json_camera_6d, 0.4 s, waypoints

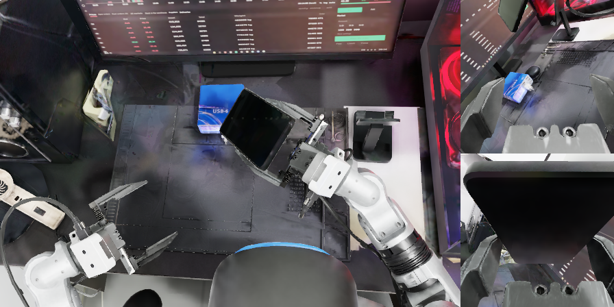R 38 -34 659, -86 -50 -4, 50 -85 -14, 78. L -110 85 701, 83 -49 26, 50 87 2, 84. Camera 856, -11 -38 -92
{"right": {"position": [0.038, -0.034, 0.659], "rotation": [-0.038, 0.144, -0.989, 0.502, -0.853, -0.143], "gripper": 0.078}, "left": {"position": [-0.110, 0.085, 0.701], "rotation": [0.235, -0.115, -0.965, 0.501, 0.865, 0.019], "gripper": 0.084}}

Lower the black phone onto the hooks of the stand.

{"right": {"position": [0.010, 0.018, 0.660], "rotation": [0.153, 0.264, -0.952, 0.178, -0.955, -0.236], "gripper": 0.050}, "left": {"position": [-0.087, 0.078, 0.690], "rotation": [0.247, 0.119, -0.962, 0.302, 0.934, 0.193], "gripper": 0.084}}
